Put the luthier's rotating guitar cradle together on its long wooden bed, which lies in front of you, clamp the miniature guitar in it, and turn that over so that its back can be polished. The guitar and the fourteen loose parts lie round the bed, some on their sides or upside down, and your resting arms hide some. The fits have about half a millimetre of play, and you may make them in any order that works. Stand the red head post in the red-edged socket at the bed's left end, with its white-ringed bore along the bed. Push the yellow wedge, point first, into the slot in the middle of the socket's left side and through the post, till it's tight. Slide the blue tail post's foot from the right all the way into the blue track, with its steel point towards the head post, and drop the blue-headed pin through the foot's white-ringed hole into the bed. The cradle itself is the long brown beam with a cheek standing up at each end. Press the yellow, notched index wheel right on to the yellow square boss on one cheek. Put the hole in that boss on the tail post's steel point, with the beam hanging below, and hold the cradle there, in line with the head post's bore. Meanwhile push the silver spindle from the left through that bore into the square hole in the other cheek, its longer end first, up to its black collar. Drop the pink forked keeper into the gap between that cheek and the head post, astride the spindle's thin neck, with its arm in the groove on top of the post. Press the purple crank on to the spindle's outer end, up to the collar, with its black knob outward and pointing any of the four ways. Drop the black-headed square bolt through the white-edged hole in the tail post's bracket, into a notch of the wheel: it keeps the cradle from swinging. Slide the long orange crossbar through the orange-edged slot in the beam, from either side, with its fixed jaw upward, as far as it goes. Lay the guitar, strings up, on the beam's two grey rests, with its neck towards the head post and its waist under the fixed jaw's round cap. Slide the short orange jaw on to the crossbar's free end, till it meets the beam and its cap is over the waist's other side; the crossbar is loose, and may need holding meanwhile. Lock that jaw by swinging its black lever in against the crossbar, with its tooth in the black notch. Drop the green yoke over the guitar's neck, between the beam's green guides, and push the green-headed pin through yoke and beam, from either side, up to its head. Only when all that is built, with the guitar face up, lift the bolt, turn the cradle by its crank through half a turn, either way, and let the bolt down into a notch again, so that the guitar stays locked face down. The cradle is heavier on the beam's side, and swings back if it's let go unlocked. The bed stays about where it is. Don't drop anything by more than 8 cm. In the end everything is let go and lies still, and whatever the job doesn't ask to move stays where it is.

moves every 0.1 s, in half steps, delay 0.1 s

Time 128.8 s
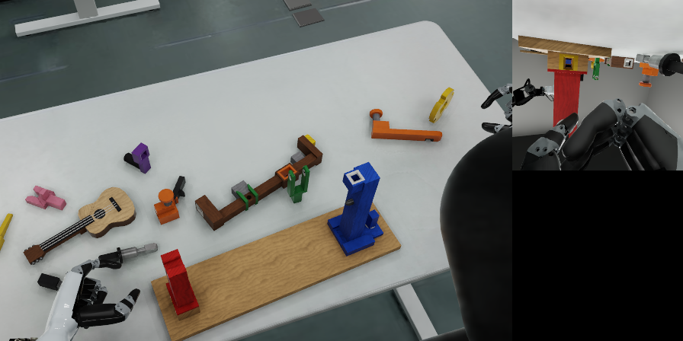C554 R588661396402505519517480596027e654618308 L449692342579511560439511578050e422633239

L477504505494494505500
L470504507494492506500
L470504507494492506500
L470504507494494506500
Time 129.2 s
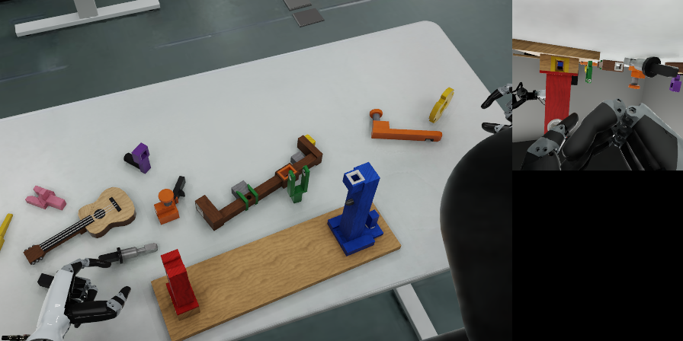C554 R588661396402505519517480596027e654618308 L444693343576516563435512575050e421632240

L470502507494494506500
L472502508494492506500
L472502508494492505500
L472502508494494505500
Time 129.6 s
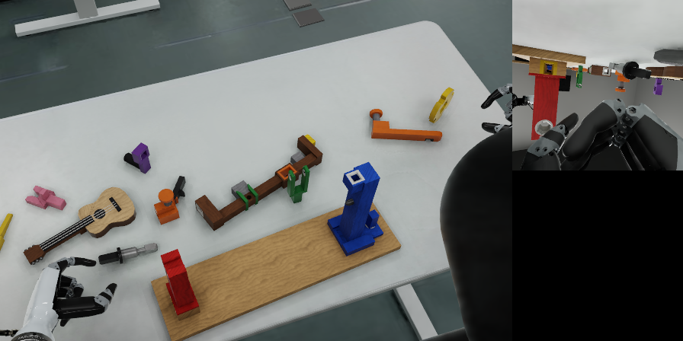C554 R588661396402505519517480596027e654618308 L438694344572521566431513571050e421631241

L470504507494494506500
L470504507494492506500
L471504505494492506500
L471504505494494505500
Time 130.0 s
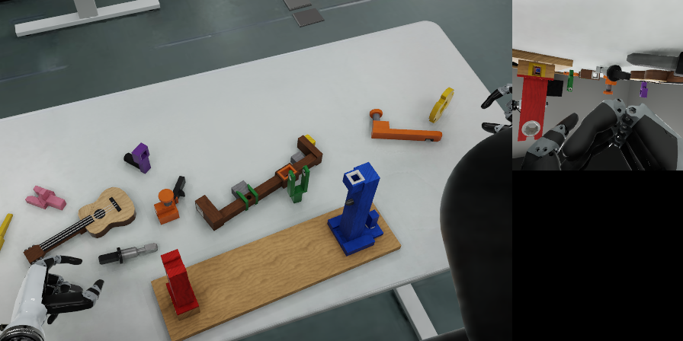C554 R588661396402505519517480597028e654618308 L433695346567527569427513567050e420631243

L470504507494494505500
L482502505496496505500
L484502505496494505500
L477504505494492505500
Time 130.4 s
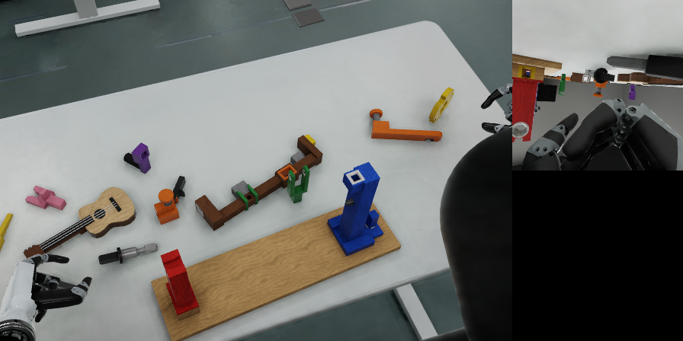C554 R588661396402505519517480597028e654618308 L427696347563532571423513563050e420630244

L475502507494492505500
L472504508494492505500
L474504509496492507500
L474504509496492507500
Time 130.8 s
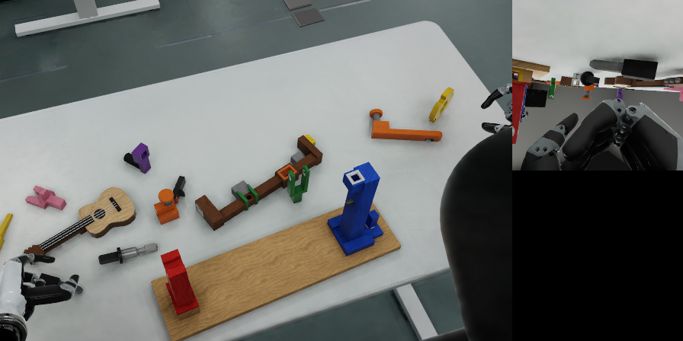C554 R588661396402505519517480597028e654618308 L422697348558537573419512558050e420630245

L481504507495494503500
L479504506495494503500
L477506507494492505500
L474506509494492506500
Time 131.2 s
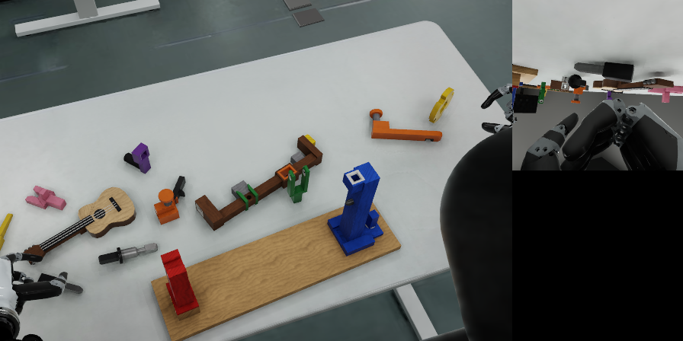C554 R588661396402505519517480597028e654618308 L416698349552541574416512553050e420631247

L476504509496492507500
L476504509496492507500
L476506509494492505500
L483502507497494503500
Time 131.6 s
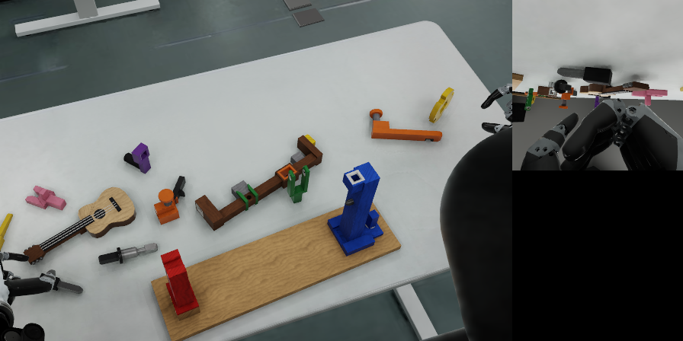C554 R588661396402505519517480597028e654618308 L411699350546547576412510547050e420631250

L483502507495494503500
L477506505492494504500
L476504509494494505500
L476506509494494505500
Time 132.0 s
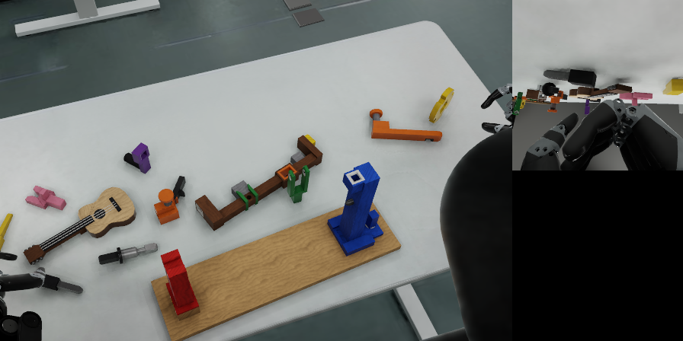C554 R588661396402505519517480597028e654618308 L406700352541551576410509542050e420632253

L476506509492494504500
L476506509492492506500
L478504510494494505500
L478502510494494505500
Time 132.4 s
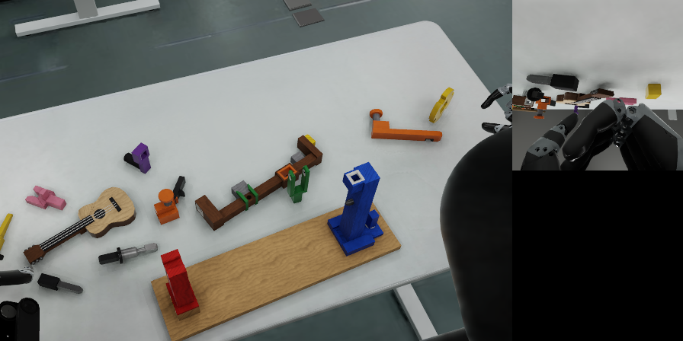C554 R588661396402505519517480597028e654618308 L400701353535557575408508537050e420632256

L475502507494492506500e498488527
L476500509494492505500e497486529
L472488516496494505500
L475494511496494505500
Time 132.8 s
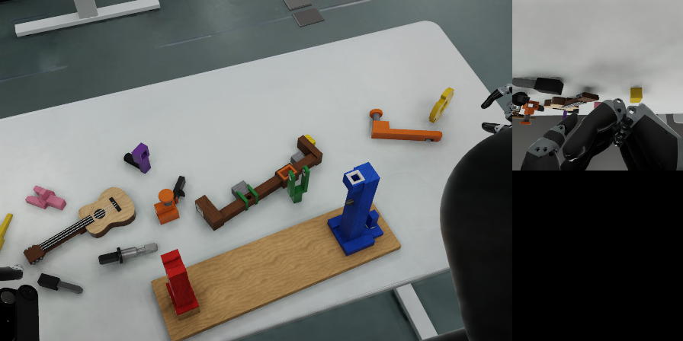C554 R588661396402505519517480597028e654618308 L395702354529561574405506532050e420631261

L483500507494494505500
L484502505494496505500
L487500506497498503500
L490504505497496501500e500486521
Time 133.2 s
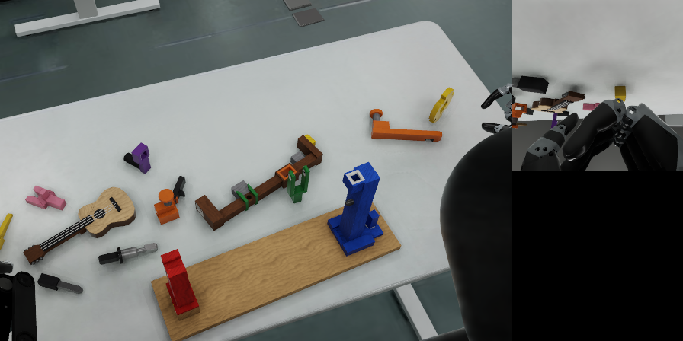C554 R588661396402505519517480597028e654618308 L390701355524565572404504528050e421631264

L492506506497496503500e500486525
L488490517501496504500
L492498512497496503500
L494506506
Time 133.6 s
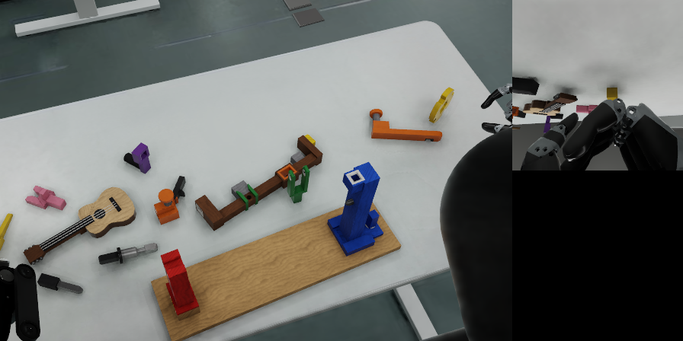C554 R588661396402505519517480597028e654618308 L388702356520567572403503525050e421630268

L496504507497498501500
L494506505497496501500
L496506505497498501500e504490520
L496506505497498503500e503486522
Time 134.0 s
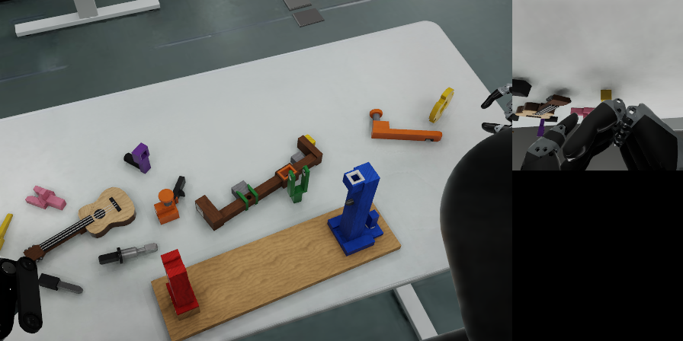C554 R588661396402505519517480597028e654618308 L386705355518569570403503522051e422630271

L491492514
L494498511499498502500
L494504506497496501500
L496506507497496503500
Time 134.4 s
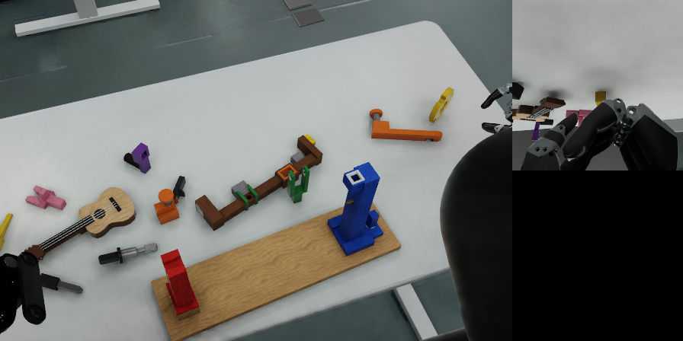C554 R588661396402505519517480597028e654618308 L384704357514570570402500520051e423629274

L496506505
L499504504e503488518
Le502486513
L498488512
